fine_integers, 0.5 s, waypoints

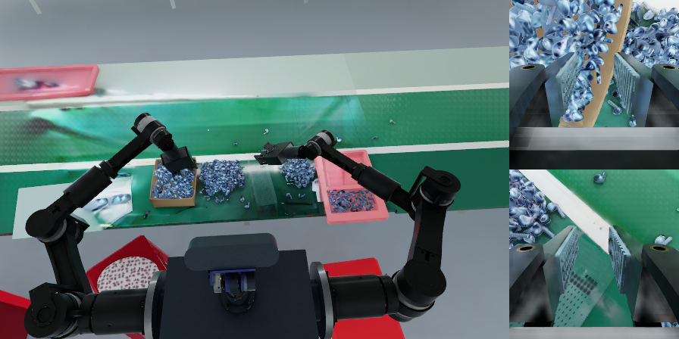R 655 -89 83, 53 45 -72, 70 -71 7, 27. L 556 213 124, 29 0 -96, 29 -95 9, 32. Camera -136 -35 1152, 56 -2 -83, -6 -100 -1
65496,-8856,8255,-25000,-10720,-10487,2700,55568,21261,12449,30294,4632,4482,3197

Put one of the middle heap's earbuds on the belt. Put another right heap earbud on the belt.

55129,-19468,8275,-22795,-14602,-8066,3244,51471,14129,10561,29449,10617,2044,3772
